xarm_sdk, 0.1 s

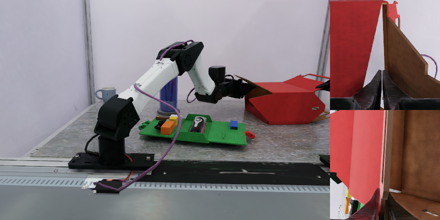R 387 -387 139, 71 67 -22, 7 -38 -92, 3. L 505 -170 116, 60 -80 4, -4 3 100, 0. Camera -551 157 300, 96 4 -26, 4 -100 0
right.set_servo_cartesian([387.4, -386.7, 139.5, -103.6, -18.1, -42.2])
right.set_gripper_position(27)
left.set_servo_cartesian([504.7, -170.5, 116.3, 87.5, -0.7, 37.0])
left.set_gripper_position(0)

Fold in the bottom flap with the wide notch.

right.set_servo_cartesian([388.5, -384.6, 139.4, -103.8, -18.8, -41.9])
right.set_gripper_position(0)
left.set_servo_cartesian([510.9, -149.8, 111.6, 90.9, -0.1, 35.6])
